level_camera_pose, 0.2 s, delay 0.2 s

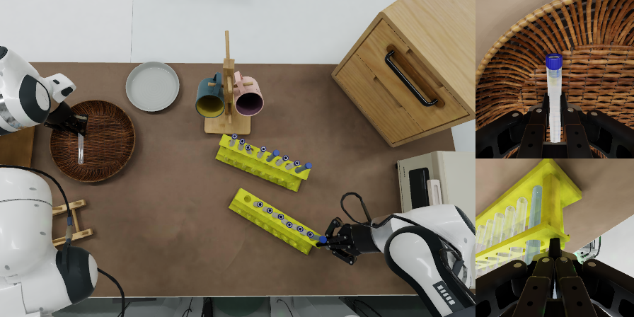R 261 793 -120, -62 75 -23, 33 -1 -94, 0. L -506 875 229, 3 97 -24, 100 -1 8, 14. Camera 897, 2 99 16, 100 -2 0
R565698220438575477533499406000 L373719307503597476600499508014

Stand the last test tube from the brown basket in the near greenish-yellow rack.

R566701219439576477534499406000 L376713307501597478600500507000
